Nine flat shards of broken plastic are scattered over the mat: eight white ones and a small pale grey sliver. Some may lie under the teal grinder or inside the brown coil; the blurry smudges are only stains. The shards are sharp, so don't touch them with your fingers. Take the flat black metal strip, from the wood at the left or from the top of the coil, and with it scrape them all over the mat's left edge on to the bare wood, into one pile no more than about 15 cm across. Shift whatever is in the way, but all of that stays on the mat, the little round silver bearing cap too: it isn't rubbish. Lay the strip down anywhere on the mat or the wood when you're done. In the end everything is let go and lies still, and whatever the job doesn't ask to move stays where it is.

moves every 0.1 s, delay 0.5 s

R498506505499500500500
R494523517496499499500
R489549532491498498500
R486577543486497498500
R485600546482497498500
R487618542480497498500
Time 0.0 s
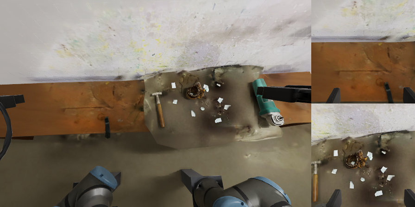C571 R582578284498586551600501502087 L401580276497587550600500505087

R491628531479497498500
R496630518479497499500
R499623504481497500500
R502607494483497501500
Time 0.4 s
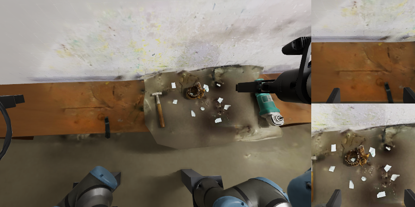C571 R577601297499593537600499505087 L401580276497587550600500505087

R503583488487498501500
R503552490491499500500
R501523495496500500500
R500506499
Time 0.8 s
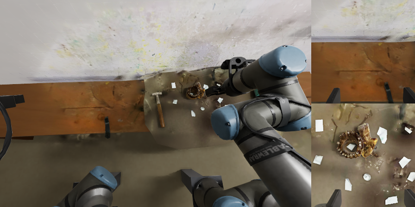C571 R574647305501599512600498510087 L401580276497587550600500505087

hold
hold
hold
hold
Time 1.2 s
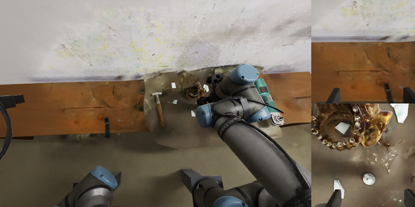C571 R575669302500600500599500512087 L401580276497587550600500505087

R499503499500500500460
R499506499500500500460
R498508498500500500460
R498508499500500500468
R498509499500500500485
R499511499500500500491
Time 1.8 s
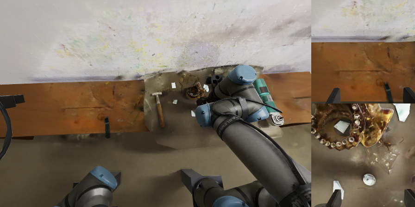C571 R575670302500600500599500512087 L401580276497587550600500505087

R499512499
R499512500
R499512500
R499512500
